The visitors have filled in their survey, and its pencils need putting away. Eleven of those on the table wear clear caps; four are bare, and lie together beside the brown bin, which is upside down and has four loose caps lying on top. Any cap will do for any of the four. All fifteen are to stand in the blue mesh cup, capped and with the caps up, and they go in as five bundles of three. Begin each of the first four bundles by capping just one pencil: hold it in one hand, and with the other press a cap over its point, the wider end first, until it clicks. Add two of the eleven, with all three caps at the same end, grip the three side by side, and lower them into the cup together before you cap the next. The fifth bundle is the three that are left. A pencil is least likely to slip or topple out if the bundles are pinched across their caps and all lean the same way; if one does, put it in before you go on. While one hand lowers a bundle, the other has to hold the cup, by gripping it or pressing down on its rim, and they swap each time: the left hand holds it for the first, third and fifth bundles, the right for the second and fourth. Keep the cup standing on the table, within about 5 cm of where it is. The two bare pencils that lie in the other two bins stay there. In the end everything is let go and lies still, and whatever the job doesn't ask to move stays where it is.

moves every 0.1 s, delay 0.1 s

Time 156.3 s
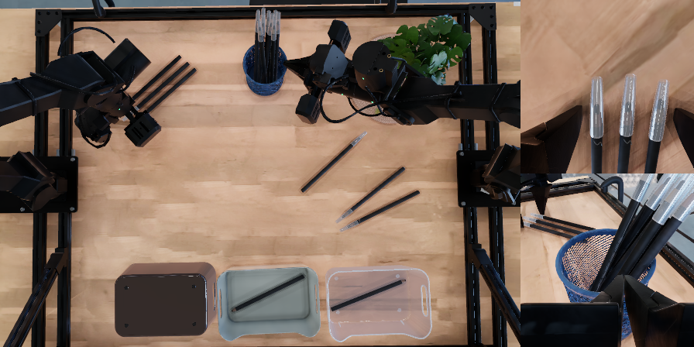C588 R509689310415538537540499592000 L428714292500600500433500574056

R502505499 L500500501500500500460
R502504500 L500500501500500500460
R501505499 L500500501500500500468
R502505500 L500500500500500500471
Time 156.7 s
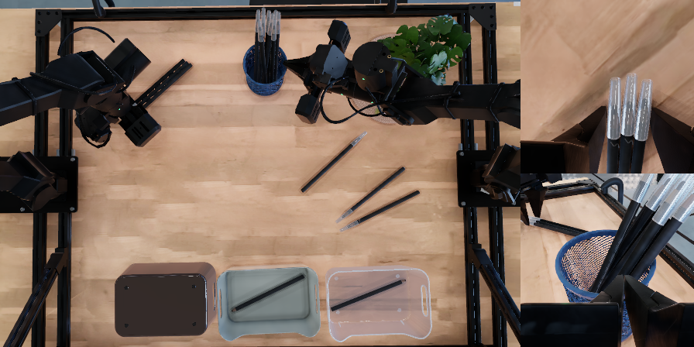C588 R509689310415538537540499592000 L428714292500600500433500574029

R501504500 L500500500500500500471
R502505499 L500500500500500500471
R502505499
R501504500
R501504500
R502505499
R502505500
R501505499
R502505499
R502505499
R502505499 L501487500
R502505499 L502473500
R501504500 L513459503509517501490
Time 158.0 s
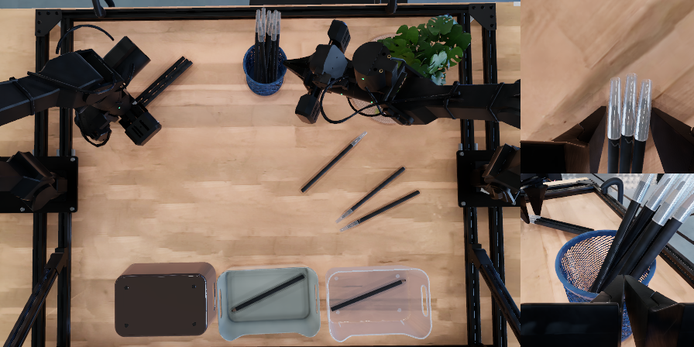C588 R509689310415538537540499592000 L429707292500600501435499576029

R502505499 L523453505518534502490
R502505499 L531451507524545503490
R502505499 L533453507525546503490
R502505499 L535454508526547503490
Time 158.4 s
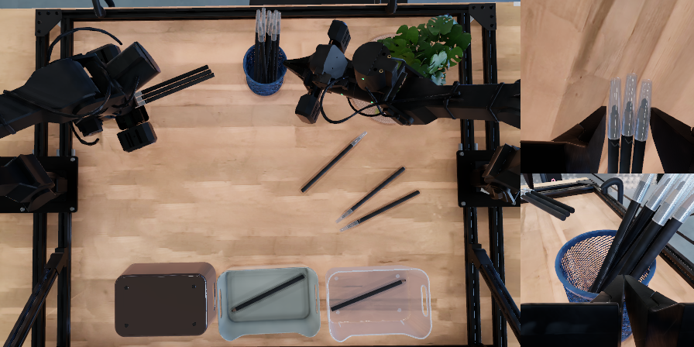C588 R509689310415538537540499592000 L439691295504596527482474595029

R502505499 L536454508526548503490
R502505499 L538456508527546506490
R502505499 L540457508529543508490
R502505499 L540458508534536515490
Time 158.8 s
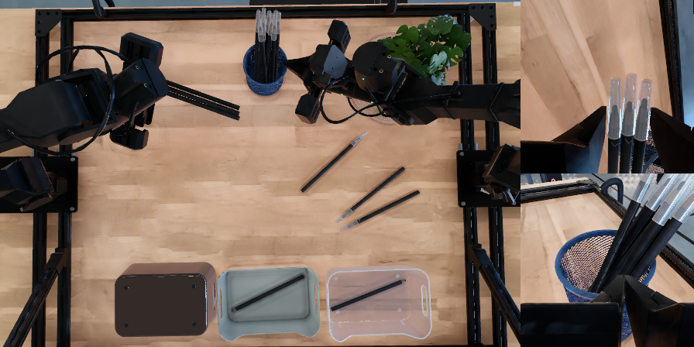C588 R509689310415538537540499592000 L457671299525580555548441564029

R502505499 L540460508538531520490
R502505499 L543461508541528522490
R502505499 L543462509541528522490
R502505499 L543463508539527521490
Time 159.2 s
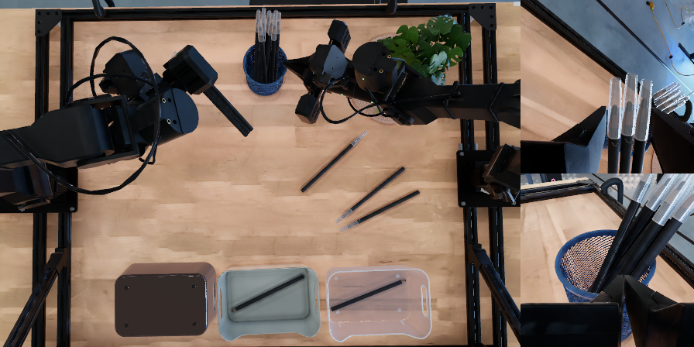C588 R509689310415538537540499592000 L472658301531554578579440510029

R502505499 L541465508538526521490
R502505499 L539470510537525520490
R502505499 L538473512536525520490
R502505499 L537482520525516514490
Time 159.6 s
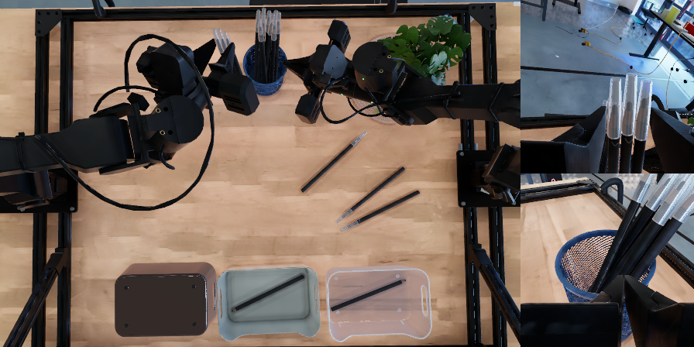C588 R509689310415538537540499592000 L488646306550524583586475455029

R502505499 L536488526515507508490
R502505499 L526494525507502502490
R502505499 L518498519504501501490
R502505499 L509500510
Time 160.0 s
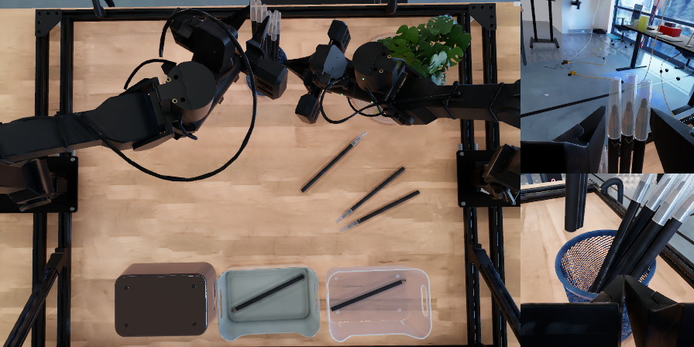C588 R509689310415538537540499592000 L500644316555517582584488447029

R502505499 L503499503
R502505499 L500507499
R502505499 L501514498
R502505499 L501528497
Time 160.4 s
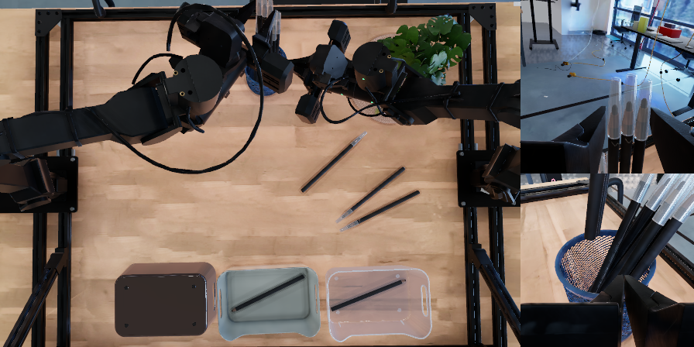C588 R509689310415538537540499592000 L500647316555517582584488447029

R502505499 L501536497
R502505499 L501540496
R502505499 L500539496
R502505499 L500534496
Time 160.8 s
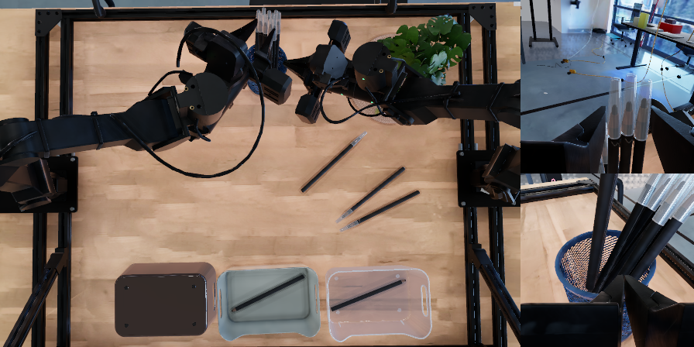C588 R509689310415538537540499592000 L501662314555517582583488446029

R502505499 L500529497
R502505499 L500523499
R502505499 L500519498
R502505499 L500514498
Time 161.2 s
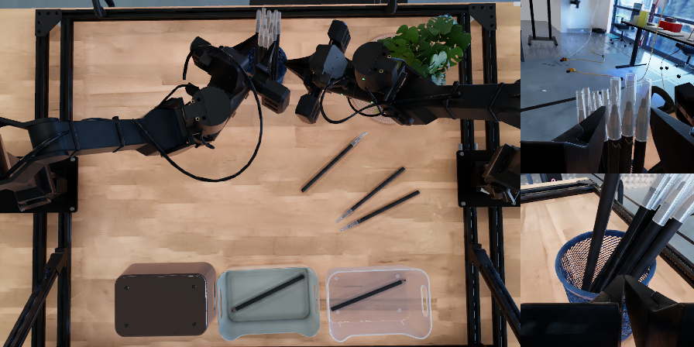C588 R509689310415538537540499592000 L500671314555516582584487447029

R502505499 L500513498
R502505499 L500506499
R502505499 L500504499
R502505499 L499502500
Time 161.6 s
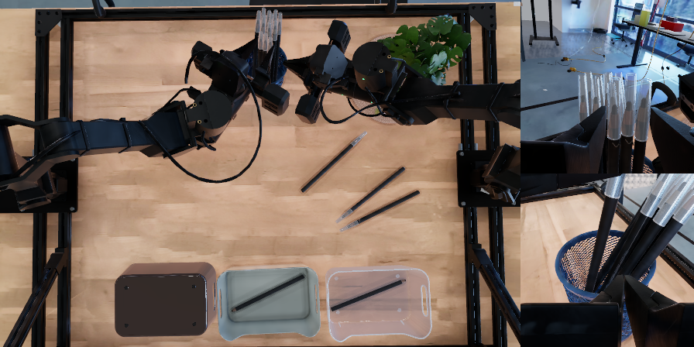C588 R509689310415538537540499592000 L500673313554516582584488447029

R502505499
R502505499 L500503499
R502505499
R502505499
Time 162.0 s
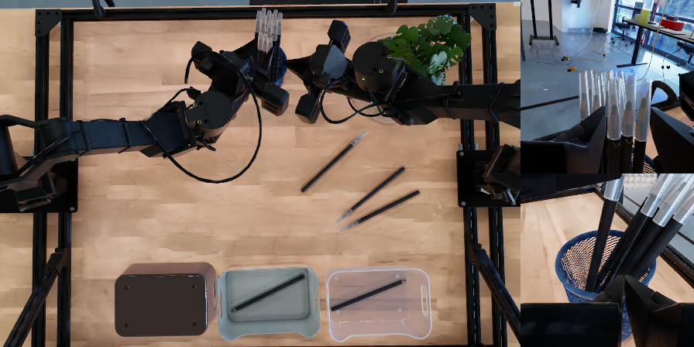C588 R509689310415538537540499592000 L500674313554516582584488447029

R502505499
R502505499
R502505499 L500500500500500500514
R502505499 L500500500500500500511
R502505499 L500500500500500500509
R502505499
R502505499
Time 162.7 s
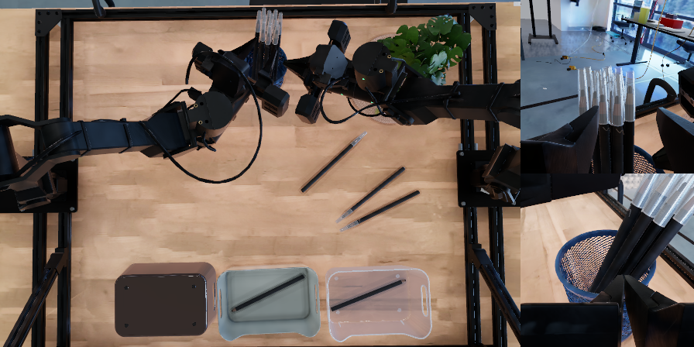C588 R509689310415538537540499592000 L501674313555517582584488446039

R502505499
R502505499 L492498490
R502505499 L485497480
R507493497 L480504477499512505488
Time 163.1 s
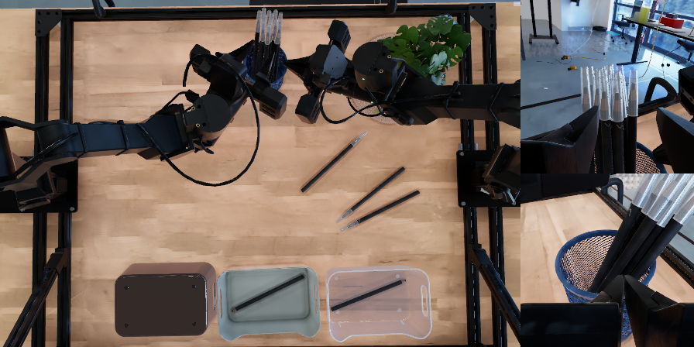C588 R509689310415538537540499592000 L497674308556517581583489445037

R513482495 L479511481498523510488
R528480484493504499514 L485518493498534515475
R541486473487508498506 L492520502498540517481
R536497469470518495505 L496517506498534514479
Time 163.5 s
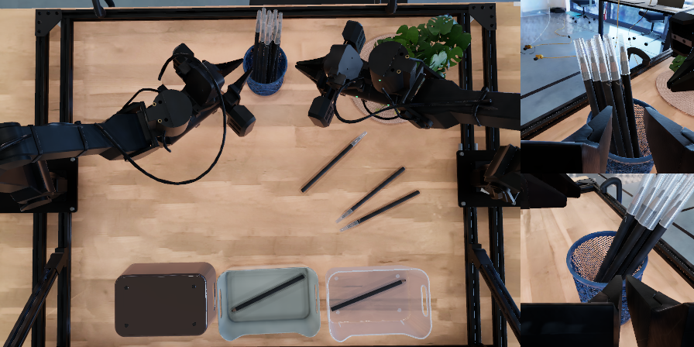C588 R519683304418544537544507589007 L491680306579532553556498417011

R524501472457526493500 L498513503499526510489
R517502472451529493507 L500506503500512504500
R517505470451529493506 L500502502500504501500
R517511469455532492509
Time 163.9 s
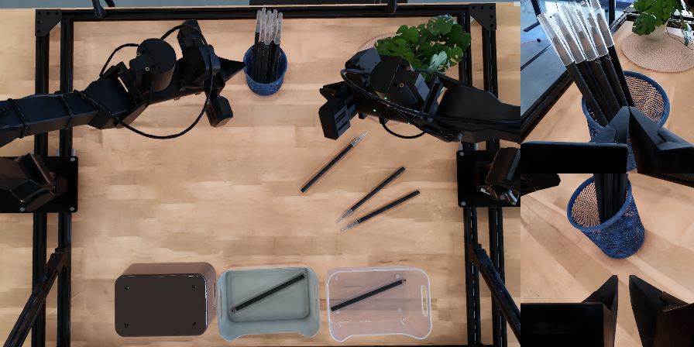C588 R529685291441577525578547541011 L491683307586540533536500407000

R517515468458534490506
R518523467467541485509
R518526468475546480506
R519532467479548477509
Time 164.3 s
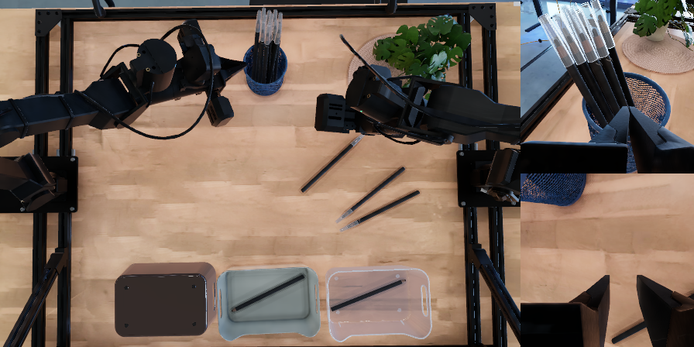C588 R537694278472595514590531471022 L491683307585540533536500407000

R520534469479549478506
R516529473483539482507
R511521480487529487500
R505511489493514493500
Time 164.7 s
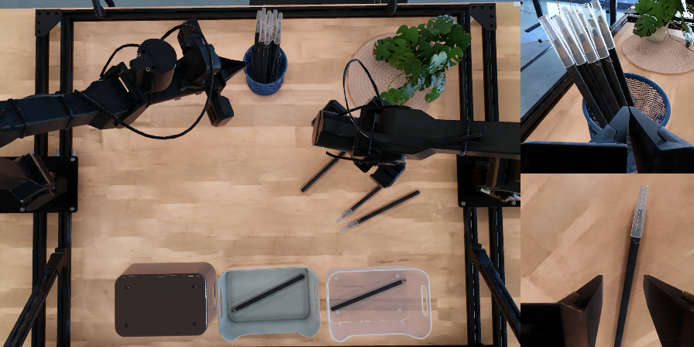C588 R543704268499600501568502427029 L491683307586540533536500407000

R501504497498505498500
R500500500
hold
hold
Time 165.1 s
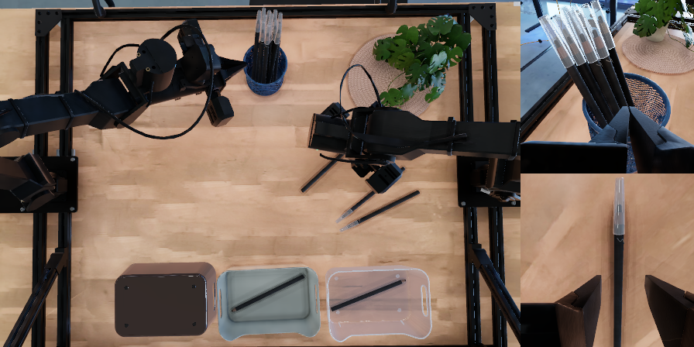C588 R543705268499600500567501426029 L491683307586540533536500407000

hold
R500507501500500500495
R500514502500499500495
R500522502500499500494
R500526501
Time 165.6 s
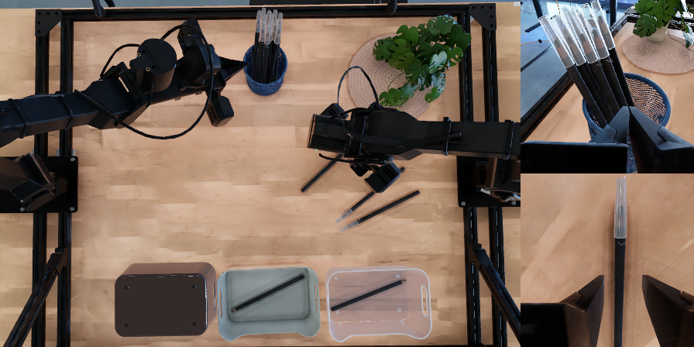C588 R543711268499600500568501426023 L491683307586540533536500407000

R500519500
R500509500
R499503500500500500477
R501501500500500500477
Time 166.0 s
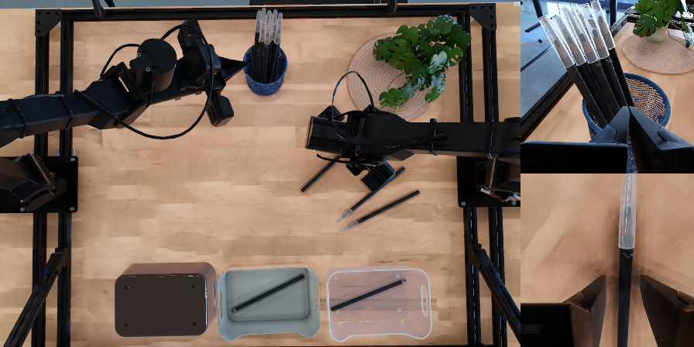C588 R543715268499600500568501426011 L491683307586540533536500407000

R500500500500500500489
R500500500500500500493
R500500500500500500493
R500500500500500500493
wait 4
R501489497500497500493
R501477494500494500493
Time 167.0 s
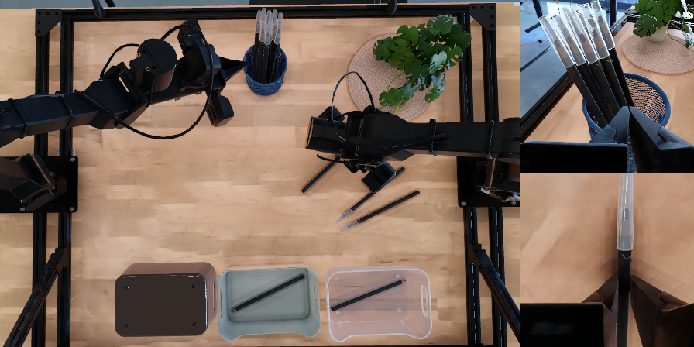C588 R543712268499600500569501428007 L491683307586540533536500407000

R501479491500472500493
R501488490501452500493
R501495487501442500493
R502496485501442500493
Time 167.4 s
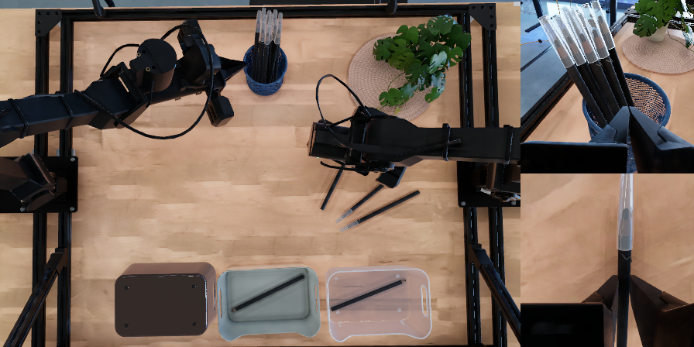C588 R543708264500600500597500474007 L491683307586540533536500407000

R503497485501443500493
R503497485501443500493
R503497484501443500493
R503497484501442500493
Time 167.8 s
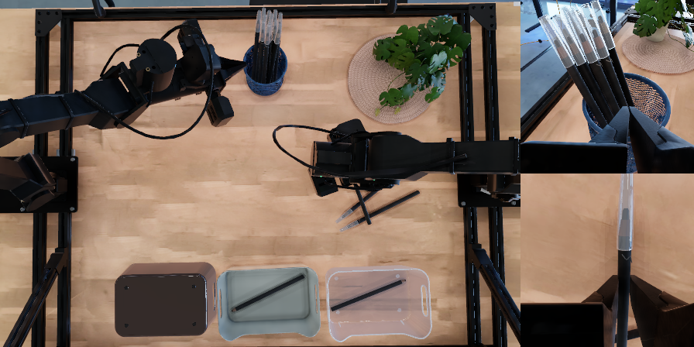C588 R544707257500600501581500559007 L491683307586540533536500407000

R503498484501442500493
R503498484501442500493
R503498484501443500493
R503497483501442500493
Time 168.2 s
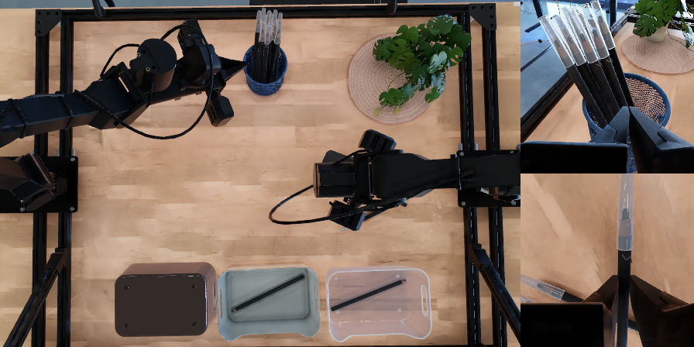C588 R545706251499600501522499597007 L491683307586540533536500407000

R504497484501442500493
R503497484501443500493
R503498487500454500493
R502498490500465500493
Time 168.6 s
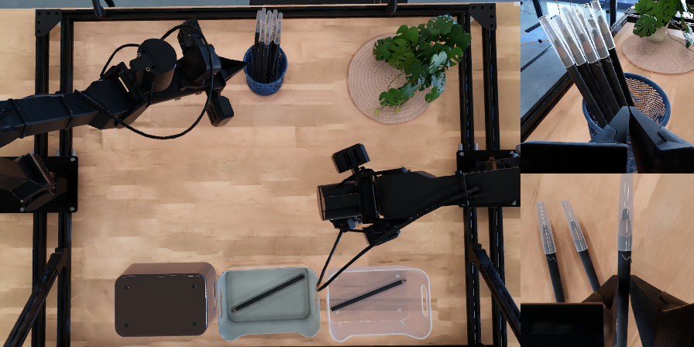C588 R547705244499600501445498583007 L491683307586540533536500407000

R501499496500483500493
R500499498500495500493
hold
hold
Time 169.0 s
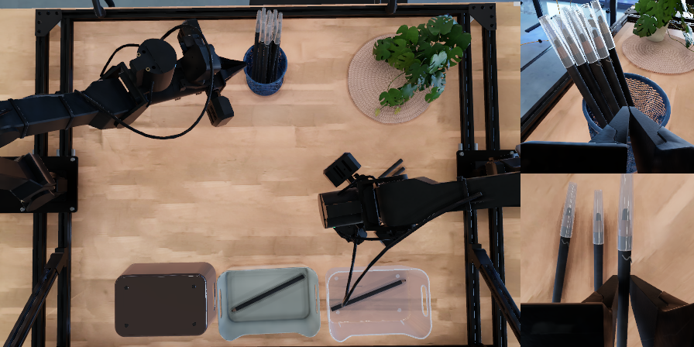C588 R547705244499600501437499578007 L491683307586540533536500407000

hold
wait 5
R501507501
R501514502500501500493
R502523503
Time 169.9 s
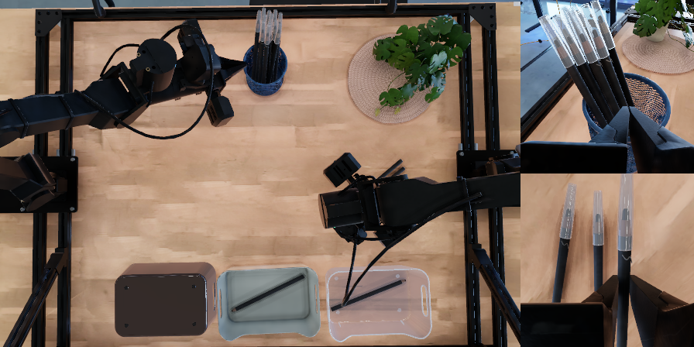C588 R547707244499600501437498578007 L491683307586540533536500407000

R501526502500502500493
R502519501
R502510501
R500503500
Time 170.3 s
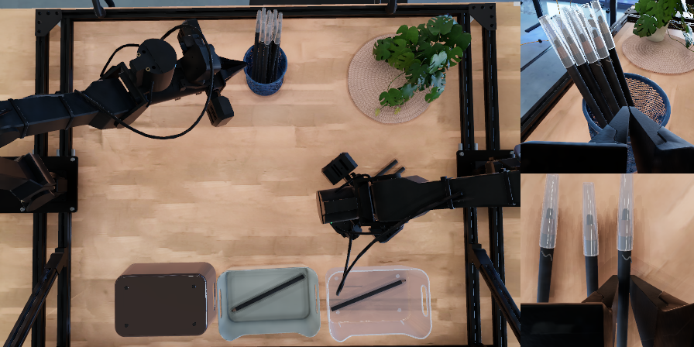C588 R547714244499600501438498579007 L491683307586540533536500407000

hold
R500501500500500500514
R500501500500500500507
R501501500500500500505
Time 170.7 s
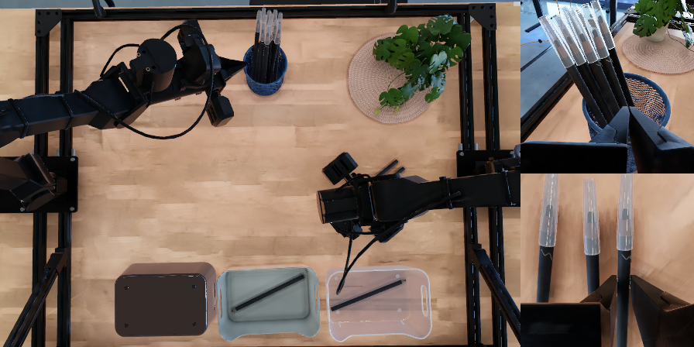C588 R547715244499600501438498579016 L491683307586540533536500407000

hold
hold
hold
hold
R498487493500501500517
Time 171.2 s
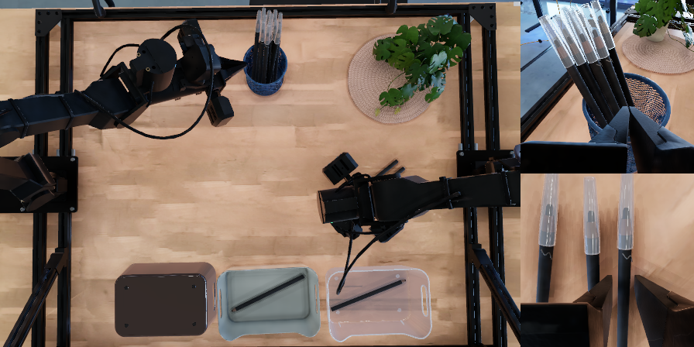C588 R547715245499600501438498579014 L491683307586540533536500407000

R495473487500502500517
R489472476500505500540
R487480468500506500538
R491490478500504500526
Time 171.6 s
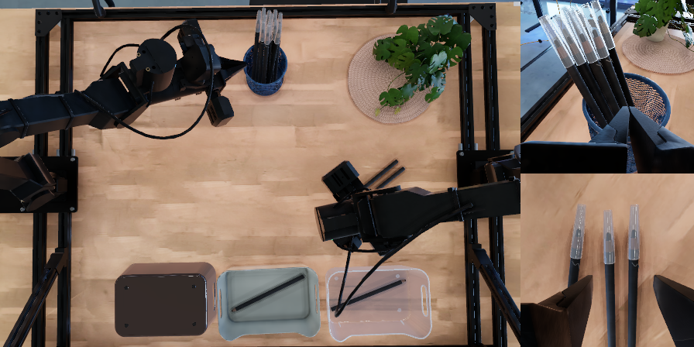C588 R544705234499600501443498582063 L491683307586540533536500407000

R497497494500502500508
hold
hold
hold
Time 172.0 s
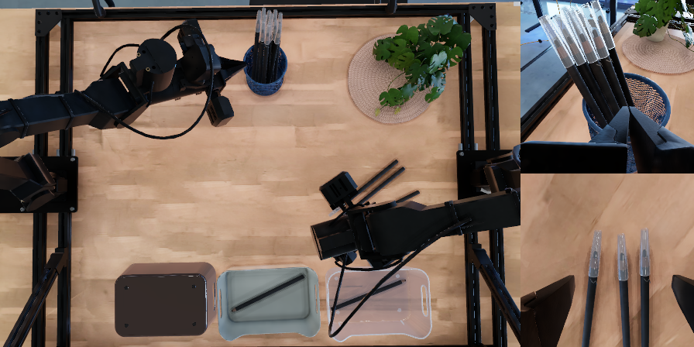C588 R543705234499600501444499583067 L491683307586540533536500407000

hold
R500507500 L500504503
R500515499500499500500 L500508505
R500522500 L501511506
R500525501 L501512506
R500518500 L501512504
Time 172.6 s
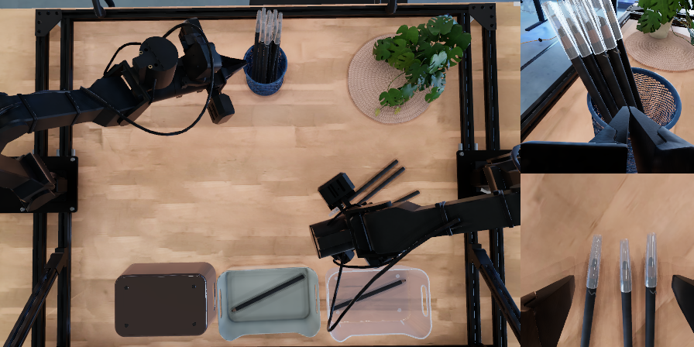C588 R543713234499600501444499583067 L491687309585540533536500407000

R500510500 L500511502
R499503499 L500508500
L500506500
R500500500500499500460 L499504500
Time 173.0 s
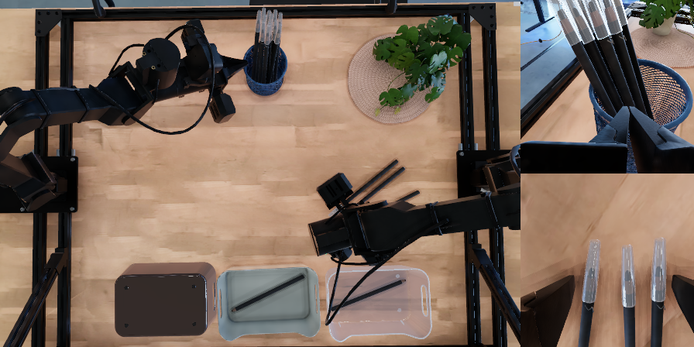C588 R543715234499600501444499583061 L491689310586538534536500407000

R500500500500499500460 L499504499
R501500500500500500460 L499503500
R500500500500500500464 L499503500
R500500500500500500471 L499503500
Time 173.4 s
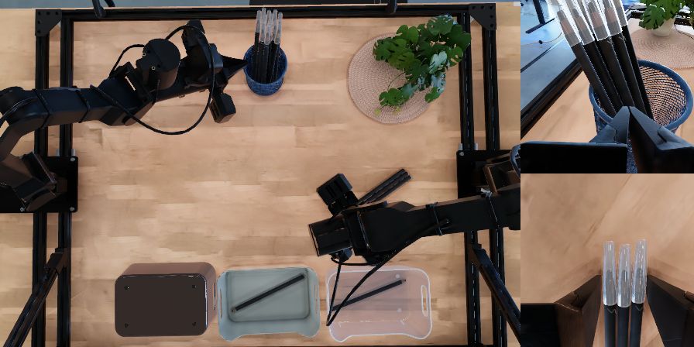C588 R543715234499600501443499582029 L491689310586538534536500407000

R500500501500500500471 L499504499
R500500500500500500471 L499502500
L499502499
L499502500
L499503500
L499503500
L499502499
L499502499
L499503499
L499503500
R500487501 L499503500
R499473503 L499502499
R491456517502509511490 L499502499
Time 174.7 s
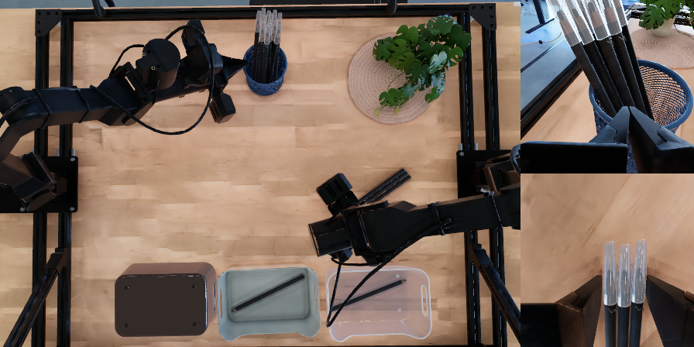C588 R543708235497600501444497583029 L491689310586538534536500407000

R484447530503518521490 L499503499
R479445540504524527490 L499503499
R479447544505525528490 L499502500
R477449546505526529490 L499502500
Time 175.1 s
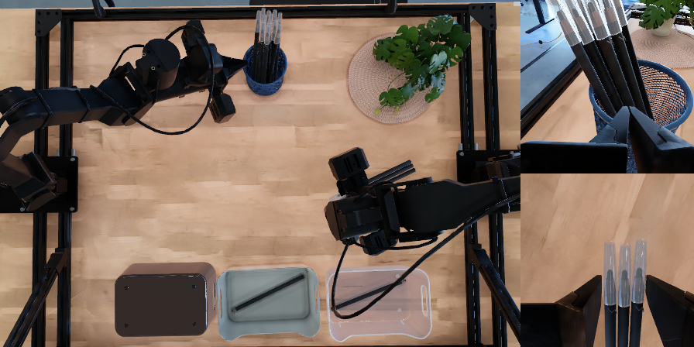C588 R536689249468594511473480594029 L491689310586538534536500407000

R477449547505526529490 L500502499
R477451549505527530490 L500502499
R477453552505528532490 L500502500
R476456554505529533490 L499503500
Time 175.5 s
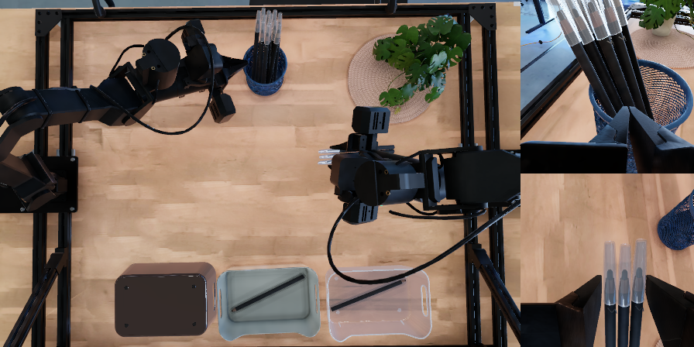C588 R526669268440573534519472594029 L491689310586538534536500407000

R476458555505530534490 L499502500
R476459555505530534490 L499502500
R477459555505530534490 L499503499
R476463556505530534490 L499503499
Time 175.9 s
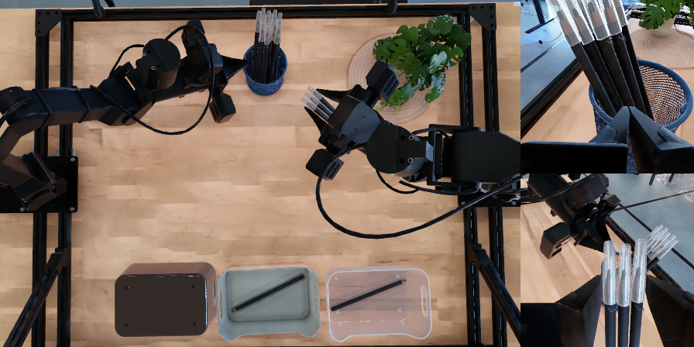C588 R514651293436535569570490571029 L491689310586538534536500407000

R475465557505530534490 L499503499
R475477549504520522490 L499502500
R476487542502509511490 L499502500
R480495530501503504490 L500502499
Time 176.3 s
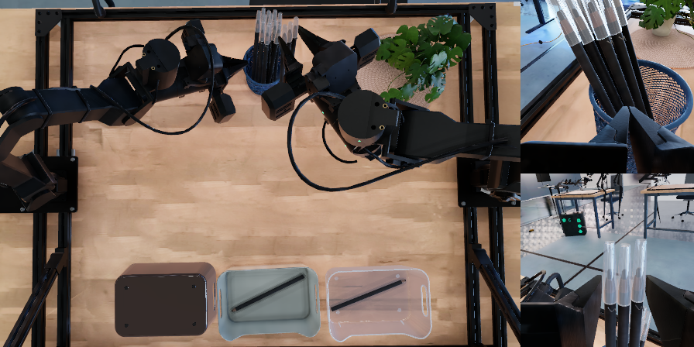C588 R505644311448516584585508551029 L491689310586538534536500407000

R484499522500502503490 L500502499
R492500510 L499503500
R497499503 L500502500
R499506499
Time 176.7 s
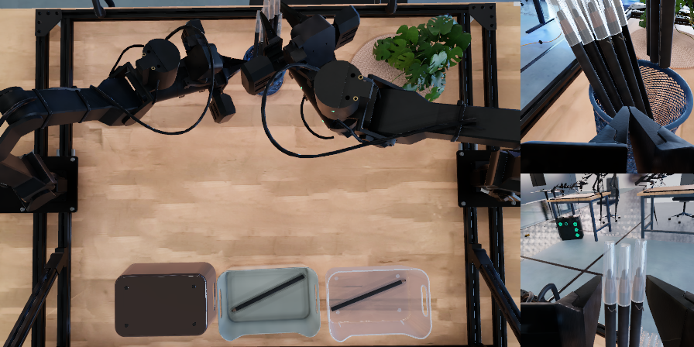C588 R501644316449515585586510550029 L491689310586538534536500407000

R499514498 L499502500
R499527497 L499502500
R499535496 L499503500
R499540495 L499503499
